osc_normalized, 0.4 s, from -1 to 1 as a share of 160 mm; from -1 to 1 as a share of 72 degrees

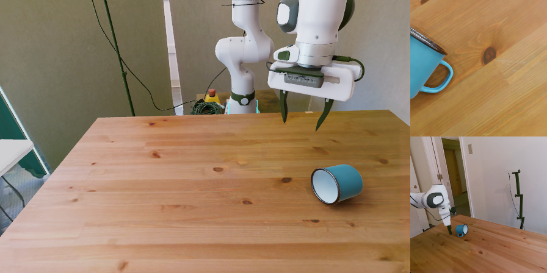R 532 77 130, 4 -1 -100, -62 -79 -2, 84. Camera 1097 -179 480, -83 -1 -56, 2 100 -5

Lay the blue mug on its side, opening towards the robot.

[0.207, 0.138, -0.002, 0.005, 0.007, -0.136, -1.00]
